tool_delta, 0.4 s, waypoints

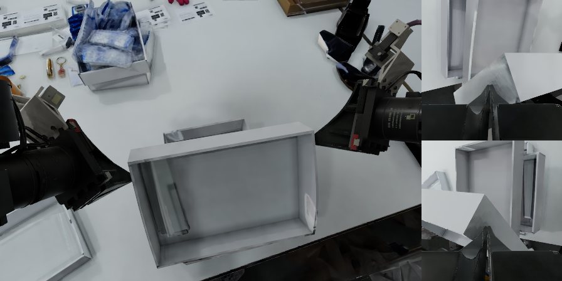R 176 382 218, -60 63 49, 78 60 19, 0. L -134 389 153, 33 76 56, 76 -56 32, 0. Camera 703, 0 88 48, 100 0 0

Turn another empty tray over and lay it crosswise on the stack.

R514502557508484511500 L516503548490487495500
